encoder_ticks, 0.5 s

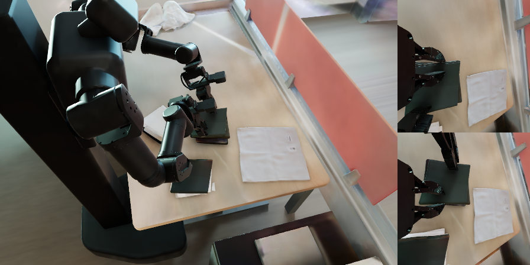R joints -22 -10 72 -92 -84 3 -79, 337 68 87, 43 -1 -90, -23 -97 -10, 29. L joints -16 40 -33 -100 67 60 27, 418 192 82, 38 -19 -91, -31 -95 7, 29. Camera 116 -663 1122, 15 57 -81, 97 -25 0
1797,1932,2862,1007,1092,2079,1145,29,1865,2503,1677,906,2806,2726,2350,29

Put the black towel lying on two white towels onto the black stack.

1797,1931,2863,1007,1092,2078,1143,30,1864,2507,1678,905,2805,2722,2355,30
